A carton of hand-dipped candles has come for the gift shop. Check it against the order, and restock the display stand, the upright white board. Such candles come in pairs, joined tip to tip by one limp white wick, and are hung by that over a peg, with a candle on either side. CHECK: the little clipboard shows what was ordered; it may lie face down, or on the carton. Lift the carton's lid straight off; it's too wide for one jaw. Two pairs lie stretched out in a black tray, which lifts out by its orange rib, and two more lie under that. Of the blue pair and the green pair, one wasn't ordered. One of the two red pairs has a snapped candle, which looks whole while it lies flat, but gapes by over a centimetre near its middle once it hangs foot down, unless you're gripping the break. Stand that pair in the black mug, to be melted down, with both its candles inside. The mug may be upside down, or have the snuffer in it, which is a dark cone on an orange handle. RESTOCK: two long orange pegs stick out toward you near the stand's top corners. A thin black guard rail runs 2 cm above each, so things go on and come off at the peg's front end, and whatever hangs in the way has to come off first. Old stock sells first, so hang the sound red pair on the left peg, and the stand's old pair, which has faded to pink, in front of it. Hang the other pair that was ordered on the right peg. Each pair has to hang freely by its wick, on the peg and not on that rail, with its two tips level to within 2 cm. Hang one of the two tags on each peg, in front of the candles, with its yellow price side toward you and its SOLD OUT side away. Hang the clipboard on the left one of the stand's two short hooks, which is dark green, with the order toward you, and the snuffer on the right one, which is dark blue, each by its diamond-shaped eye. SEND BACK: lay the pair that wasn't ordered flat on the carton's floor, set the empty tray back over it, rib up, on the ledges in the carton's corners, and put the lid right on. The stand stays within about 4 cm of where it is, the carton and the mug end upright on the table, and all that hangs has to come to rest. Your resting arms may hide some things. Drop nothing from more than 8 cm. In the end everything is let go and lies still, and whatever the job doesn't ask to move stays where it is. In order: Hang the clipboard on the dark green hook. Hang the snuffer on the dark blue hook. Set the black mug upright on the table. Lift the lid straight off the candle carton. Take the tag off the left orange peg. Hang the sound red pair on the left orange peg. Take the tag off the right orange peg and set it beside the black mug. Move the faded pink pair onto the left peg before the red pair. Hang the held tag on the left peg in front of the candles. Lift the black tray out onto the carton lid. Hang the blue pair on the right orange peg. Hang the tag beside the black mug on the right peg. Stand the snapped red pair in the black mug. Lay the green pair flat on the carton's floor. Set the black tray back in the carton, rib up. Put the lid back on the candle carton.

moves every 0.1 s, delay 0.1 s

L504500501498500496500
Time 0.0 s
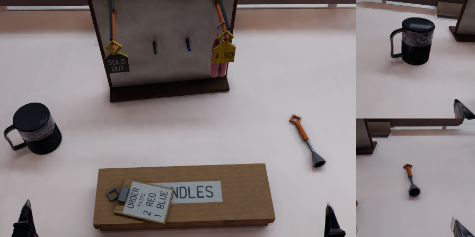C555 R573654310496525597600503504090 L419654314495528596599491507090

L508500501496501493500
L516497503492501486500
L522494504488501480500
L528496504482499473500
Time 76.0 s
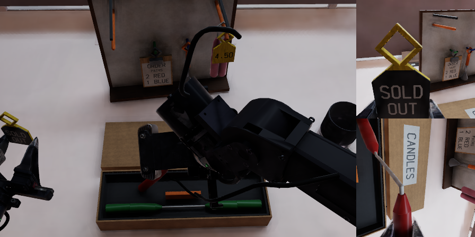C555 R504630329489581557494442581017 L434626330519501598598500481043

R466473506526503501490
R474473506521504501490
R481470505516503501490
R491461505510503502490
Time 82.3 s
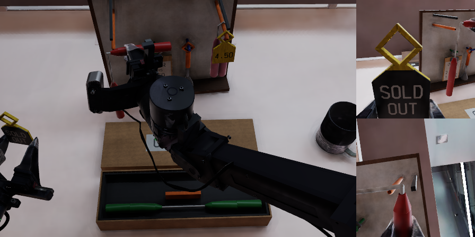C555 R476615368459499591514401505016 L434626330519501598598500481043

R499503500
R499503500
R499503500
R499502500
hold
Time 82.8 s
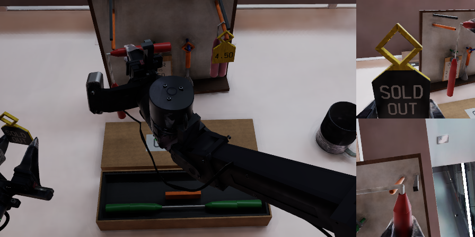C555 R476616368459500591513401506016 L434626330519501598598500481043

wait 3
R500500501
R500500503
R500500506
R499500508
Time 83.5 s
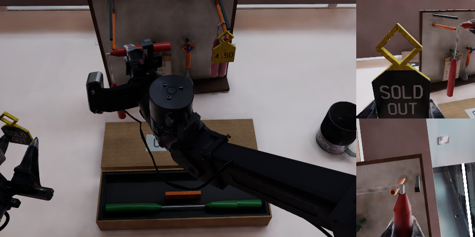C555 R475616369459500591513401506016 L434626330519501598598500481043

R499500508
R499500509
R499500509
R499501509
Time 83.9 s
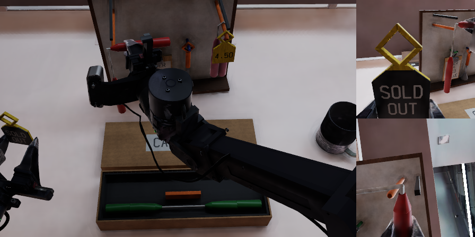C555 R475616372459500591513401506016 L434626330519501598598500481043

R498501508
R498500509
R498500511
R499500513
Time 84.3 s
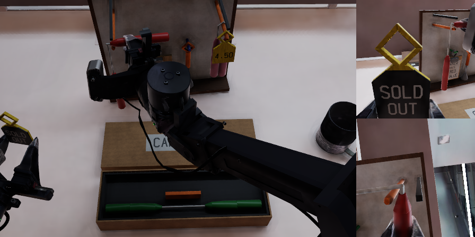C555 R475616376459500591512401506016 L434626330519501598598500481043

R499501515
R498500517
R498500517
R498501517
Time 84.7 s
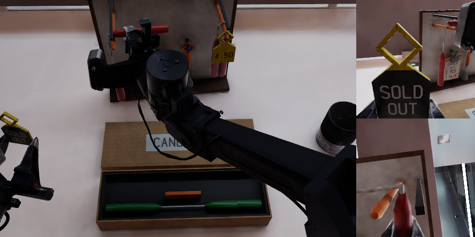C555 R474617382459500591512401505016 L434626330519501598598500481043

R499501516
R500500515499501501490
R505501510499504504490
R509502505498507507490
